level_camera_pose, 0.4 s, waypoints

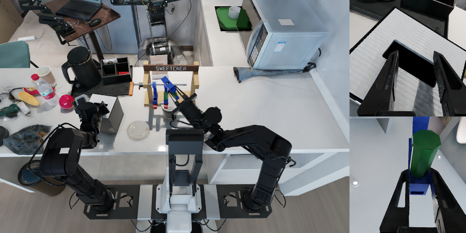R 2 552 477, -62 -29 73, -78 35 -52, 21. L -343 733 542, -18 38 91, 91 -29 30, 37. Camera 904, 1 84 55, 100 -1 0
R500638369438471573422535448021 L414683385482538591591471530037

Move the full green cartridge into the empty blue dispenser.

R500638369438471573422535448000 L425666379500526597595471507029
